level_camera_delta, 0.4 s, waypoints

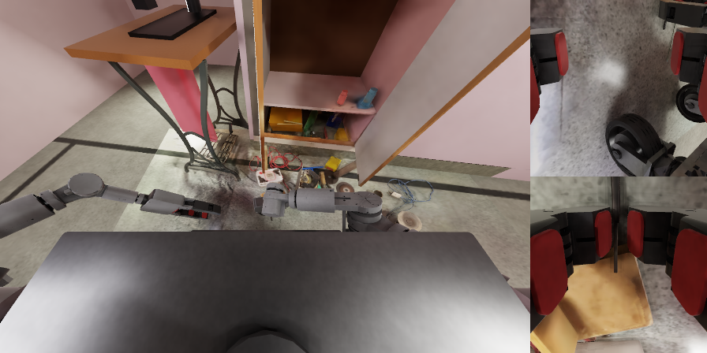R 27 916 317, -2 99 15, -99 0 -14, 26. L -286 762 257, 68 73 5, 73 -68 -5, 106. Base. Camera 931, 0 84 54, 100 0 0

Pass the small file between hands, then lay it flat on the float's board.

R502503499500500500493 L500500500500500500500 B500500500
